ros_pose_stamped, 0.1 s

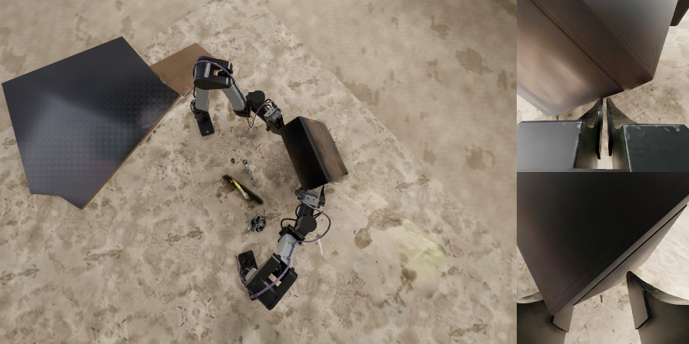R 375 -124 159, 62 79 -2, 76 -59 27, 64. L 346 131 137, 46 -89 3, -88 -46 -7, 4. Camera 106 -180 1070, 7 20 -98, 95 -32 0
right_pose: {position: {x: 0.3746, y: -0.1244, z: 0.1592}, orientation: {x: -0.595, y: -0.397, z: -0.664, w: 0.218}}
right_gripper: {position: 0.0640}
left_pose: {position: {x: 0.3459, y: 0.1315, z: 0.1367}, orientation: {x: 0.584, y: -0.382, z: 0.624, w: 0.352}}
left_gripper: {position: 0.0044}

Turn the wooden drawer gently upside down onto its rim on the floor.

right_pose: {position: {x: 0.3573, y: -0.1402, z: 0.1584}, orientation: {x: -0.566, y: -0.392, z: -0.683, w: 0.242}}
right_gripper: {position: 0.0629}
left_pose: {position: {x: 0.3496, y: 0.1227, z: 0.1207}, orientation: {x: 0.606, y: -0.382, z: 0.585, w: 0.380}}
left_gripper: {position: 0.0042}
